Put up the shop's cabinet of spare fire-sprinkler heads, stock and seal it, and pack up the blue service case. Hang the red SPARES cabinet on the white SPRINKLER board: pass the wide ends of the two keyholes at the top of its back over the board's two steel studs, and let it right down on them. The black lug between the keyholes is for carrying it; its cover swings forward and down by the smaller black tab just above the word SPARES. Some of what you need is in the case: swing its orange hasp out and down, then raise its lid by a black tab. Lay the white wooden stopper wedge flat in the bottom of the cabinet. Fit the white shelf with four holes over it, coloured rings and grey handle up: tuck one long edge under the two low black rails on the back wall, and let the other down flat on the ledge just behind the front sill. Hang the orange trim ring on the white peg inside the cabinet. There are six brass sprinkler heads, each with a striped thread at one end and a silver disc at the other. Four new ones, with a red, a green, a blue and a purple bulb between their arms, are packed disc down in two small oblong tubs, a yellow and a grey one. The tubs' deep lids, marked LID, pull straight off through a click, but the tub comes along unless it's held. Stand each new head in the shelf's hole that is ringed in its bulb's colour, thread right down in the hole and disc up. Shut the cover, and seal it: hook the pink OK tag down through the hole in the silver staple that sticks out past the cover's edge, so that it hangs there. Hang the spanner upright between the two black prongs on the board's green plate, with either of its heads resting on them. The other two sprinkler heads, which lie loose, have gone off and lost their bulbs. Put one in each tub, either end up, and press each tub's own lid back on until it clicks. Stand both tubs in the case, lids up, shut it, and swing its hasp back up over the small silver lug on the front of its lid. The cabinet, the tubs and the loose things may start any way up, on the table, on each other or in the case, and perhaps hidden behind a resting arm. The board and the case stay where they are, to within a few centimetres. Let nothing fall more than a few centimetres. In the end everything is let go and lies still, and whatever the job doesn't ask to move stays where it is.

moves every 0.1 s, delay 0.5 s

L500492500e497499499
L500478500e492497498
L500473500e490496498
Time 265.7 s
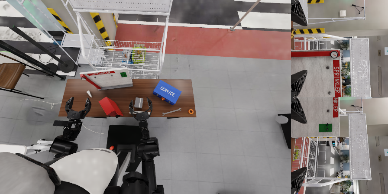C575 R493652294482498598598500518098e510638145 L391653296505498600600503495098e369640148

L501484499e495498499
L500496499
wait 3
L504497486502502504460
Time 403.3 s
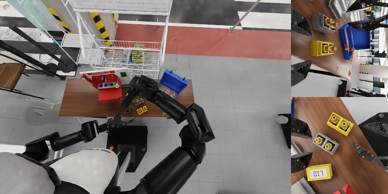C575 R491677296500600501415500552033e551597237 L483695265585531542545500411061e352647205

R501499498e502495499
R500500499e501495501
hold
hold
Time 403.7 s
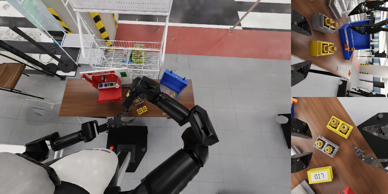C575 R494676294500600501416500554033e553596235 L483695265585531542545500411061e352647205

hold
hold
hold
hold
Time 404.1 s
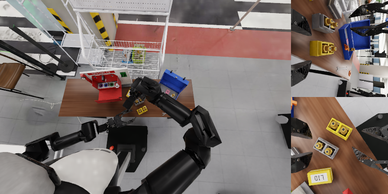C575 R494676294500600501416500554033e554595234 L483695265585531542545500411061e352647205

R499512500
R499521501500501501500
R500523499
R500513499
R499511499
R499512500
R500512498
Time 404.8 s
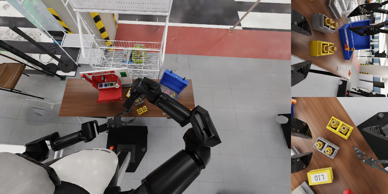C575 R494680294499600501416499555033e554596234 L483695265585531542545500411061e352647205

R499510499
R499508499
R499508499
R499508499
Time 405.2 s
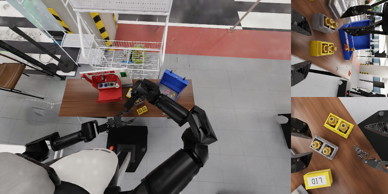C575 R494685294499600501417499555033e553598235 L483695265585531542545500411061e352647205

R499509499
R499506499499500500467
R500503499499500500467
R499501499500499500478
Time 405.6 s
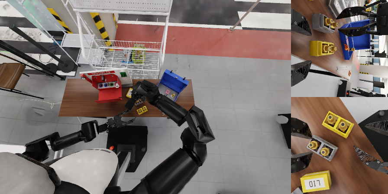C575 R494688294499600501417499555033e552599235 L483695265585531542545500411061e352647205

R499501499500499500485
R499501499500499500485
R500501499500500500485
hold
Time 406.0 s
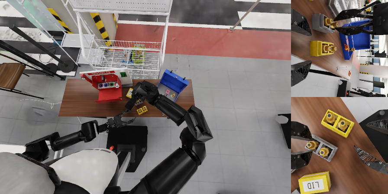C575 R494690294499600501417499556016e552600235 L483695265585531542545500411061e352647205

hold
hold
hold
R500488499 L489480505505502499486
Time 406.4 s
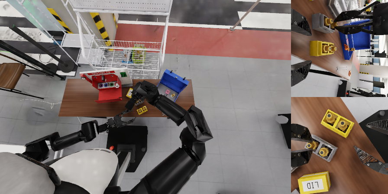C575 R494690294499600501416499555016e552599235 L483695265585531542545500411061e350646205

R500475499 L479459510509503498486
R500466504 L474450515510504498490
R500464505 L477448513510505498500
R496463504500500503490 L475448514511505498500
R492460504500501507490 L475448513511505498500
R486459505500502512490 L473451514511505498500
R480460504498503517490 L473452514512505497500
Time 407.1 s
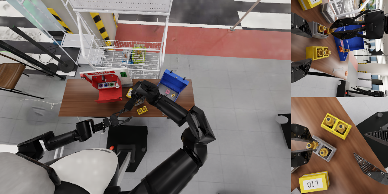C575 R494683293499600500416499555016e553597234 L476682268587526542541507409049e343642207

R478461505498503519490 L468457517513505498500
R479462506498503518490 L464460519514506498500
R482468505499503516490 L465473520514506498500
R484473504499503514490 L467487519513505498500
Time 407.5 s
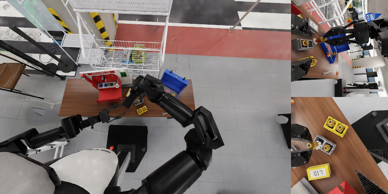C575 R490668293488599498418492556016e555593233 L465662273591517538535520408048e331631210

R487479502498502512490 L470493517511504499500
R486482502499502512490 L469501518511504499500
R485483502498502513490 L467506518512504499500
R487485502498502512490 L470510518510503499500
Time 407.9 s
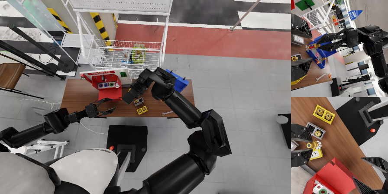C575 R480654294462592495425473560016e557591231 L452645279595505532528537411048e323622211

R486488503499502512490 L470509518510504499500
R484489501498502513490 L469511518511505499500
R486491501498502512490 L470511519511503499500
R483493502498502515490 L483507512506501500500
